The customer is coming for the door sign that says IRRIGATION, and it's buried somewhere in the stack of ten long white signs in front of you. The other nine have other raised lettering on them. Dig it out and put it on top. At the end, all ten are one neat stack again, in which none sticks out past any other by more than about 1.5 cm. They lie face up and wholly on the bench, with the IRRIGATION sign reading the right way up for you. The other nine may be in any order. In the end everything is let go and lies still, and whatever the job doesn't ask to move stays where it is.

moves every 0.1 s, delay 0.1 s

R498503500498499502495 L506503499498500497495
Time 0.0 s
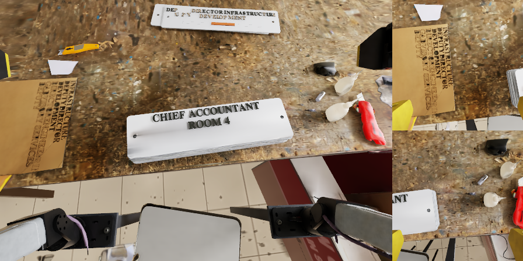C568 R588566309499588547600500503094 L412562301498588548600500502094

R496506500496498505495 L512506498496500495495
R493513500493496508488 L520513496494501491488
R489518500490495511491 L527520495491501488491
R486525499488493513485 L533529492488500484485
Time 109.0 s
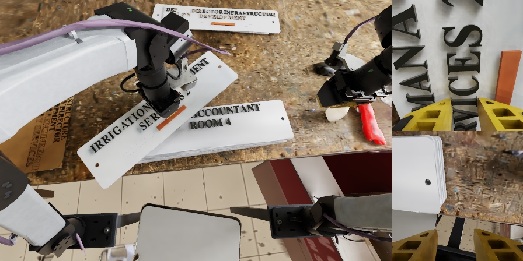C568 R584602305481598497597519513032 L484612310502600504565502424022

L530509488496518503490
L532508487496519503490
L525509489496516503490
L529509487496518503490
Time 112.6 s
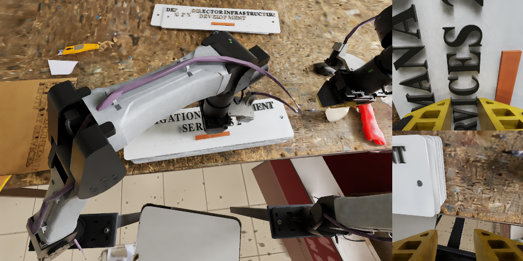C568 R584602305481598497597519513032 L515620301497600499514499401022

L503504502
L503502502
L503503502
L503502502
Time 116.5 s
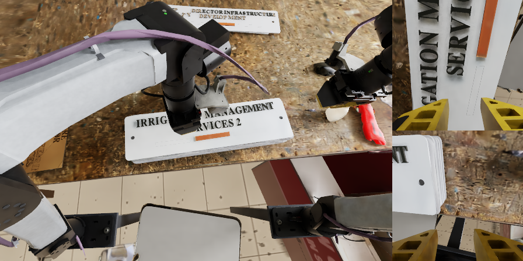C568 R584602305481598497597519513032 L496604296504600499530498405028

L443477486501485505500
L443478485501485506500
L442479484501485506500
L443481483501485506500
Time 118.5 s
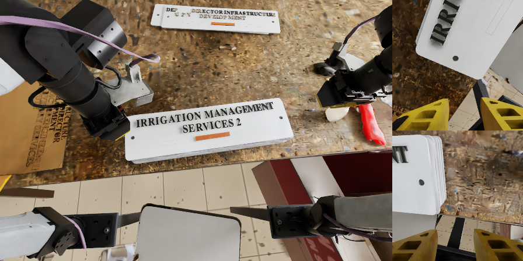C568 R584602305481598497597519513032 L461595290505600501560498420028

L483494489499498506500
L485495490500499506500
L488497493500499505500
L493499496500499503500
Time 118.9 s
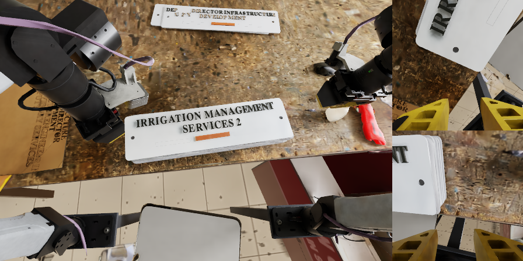C568 R584602305481598497597519513032 L458594288502600501561499420028

L497500499
hold
hold
hold
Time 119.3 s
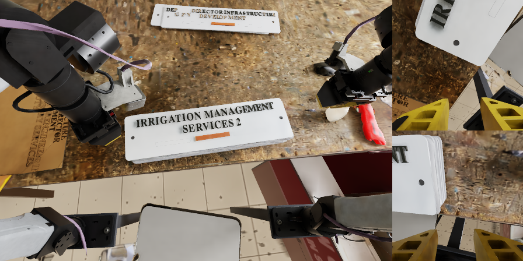C568 R584602305481598497597519513032 L457594287500600500561500421028

hold
hold
hold
hold
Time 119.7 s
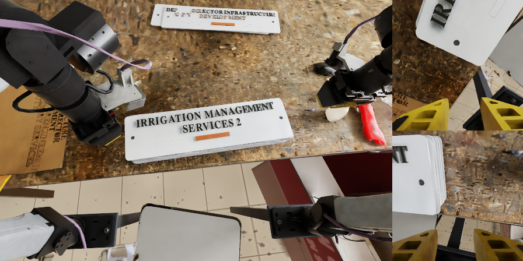C568 R584602305481598497597519513032 L457594287500600500561500421028

hold
hold
hold
hold
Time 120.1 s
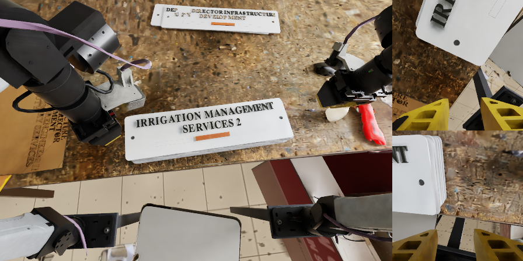C568 R584602305481598497597519513032 L457594287500600500561500421028

hold
hold
hold
hold
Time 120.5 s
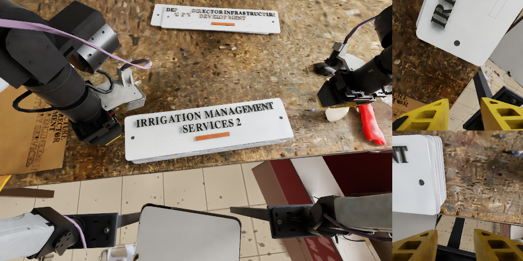C568 R584602305481598497597519513032 L457594287500600500561500421028

hold
hold
hold
hold
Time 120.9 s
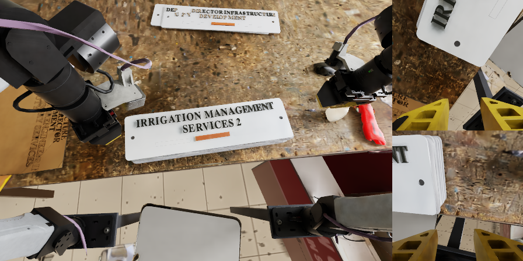C568 R584602305481598497597519513032 L457594287500600500561500421028

done
